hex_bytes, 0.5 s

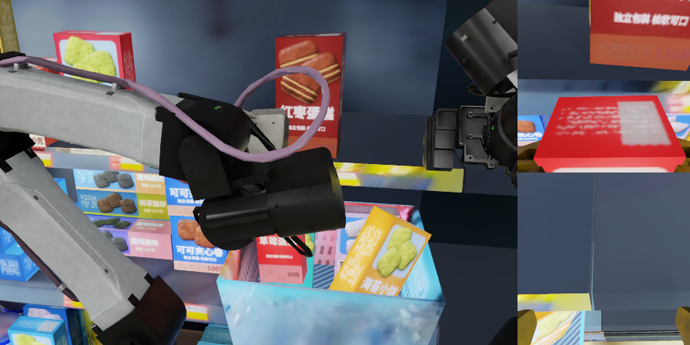R 266 200 536, 15 54 83, 98 -1 -17, 94. L 21 250 565, 26 24 93, 96 -11 -24, 51. Camera 479, 0 38 93, 100 1 0

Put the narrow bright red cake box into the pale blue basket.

80080080080080080000061E8568878AC84387E89E
